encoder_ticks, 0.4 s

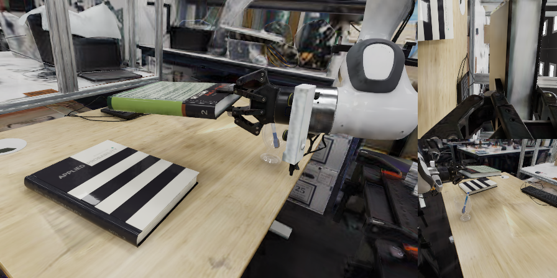R joints -65 45 54 -158 161 101 -128, 520 75 200, 99 11 -10, 10 1 99, 33. Camera 332 553 346, 36 -83 -43, -89 -44 11
1304,2564,2663,246,3880,3198,594,33

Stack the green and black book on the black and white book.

1427,2752,2639,307,3907,3134,450,0
